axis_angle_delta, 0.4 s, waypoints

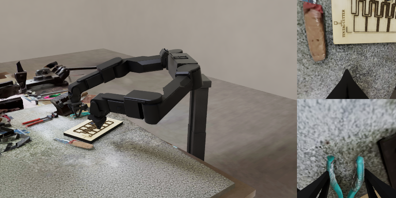R 738 -166 14, 0 1 -100, 45 -89 -1, 57. L 581 225 102, 6 -32 -94, -60 -77 23, 0. Base. Camera 503 1673 775, -11 -93 -34, -99 12 0

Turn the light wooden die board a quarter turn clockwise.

right position: -1.0 2.1 -0.2; rotation: -0.03 0.00 1.00 12.8; gripper: 5.5
left position: 0.0 0.0 0.0; rotation: 0.30 -0.68 -0.67 0.1; gripper: 0.0
base: 0.0 0.0 -0.1
